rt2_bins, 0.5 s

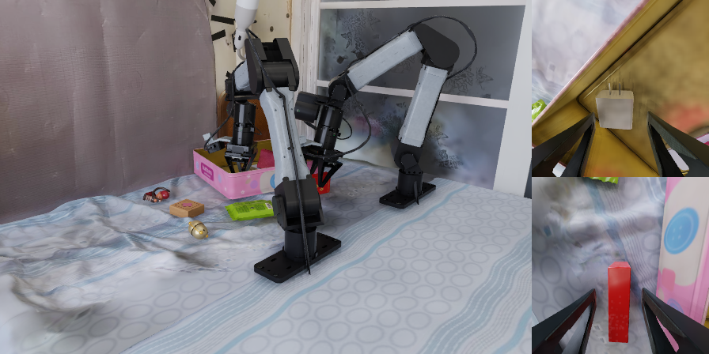R 186 -59 54, 8 27 -96, 96 -28 0, 60. L 356 53 54, -1 14 -99, 54 -83 -12, 69. Camera -494 851 455, 65 -69 -33, -73 -69 0

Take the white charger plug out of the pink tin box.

0 128 128 127 128 128 128 102 128 128 122 128 128 128 79
